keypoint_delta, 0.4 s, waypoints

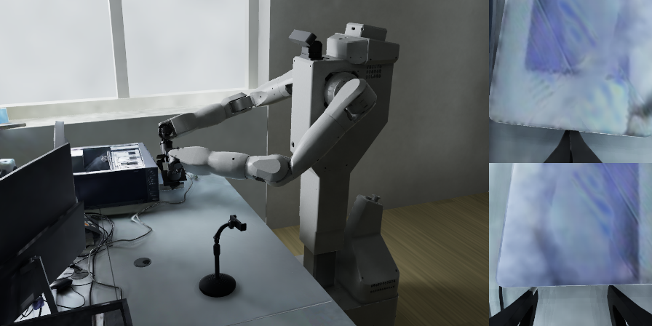R -358 845 2168, 15 85 -50, -96 0 -29, 60. L -323 848 2007, -19 84 52, 94 0 34, 0. Base. Head 0 50. Camera 869, 0 34 94, 100 0 0

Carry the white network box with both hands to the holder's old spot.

R504484495505500504496502501 L504483501500502497501502496 B500500500 E500500
